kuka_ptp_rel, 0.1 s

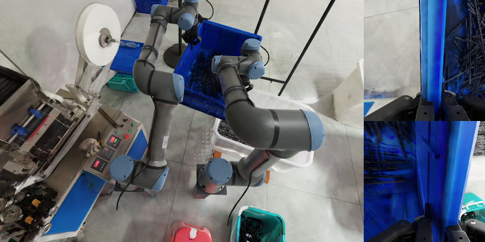R joints -90 -95 -105 -81 86 22, 451 -370 883, -19 -6 -98, -37 -92 13, 11. L joints -102 -146 -24 -99 87 9, 794 -92 911, 0 -6 -100, -37 -93 6, 5. Camera -197 -46 1778, 46 0 -89, 3 -100 2

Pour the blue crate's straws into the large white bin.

R: PTP_REL {A1 -0.39, A2 0.28, A3 -0.83, A4 1.53, A5 -0.51, A6 -0.29}
R: GRIP(0.4)
L: PTP_REL {A1 -0.17, A2 0.55, A3 -1.44, A4 1.54, A5 -0.05, A6 -0.19}
L: GRIP(0.1)
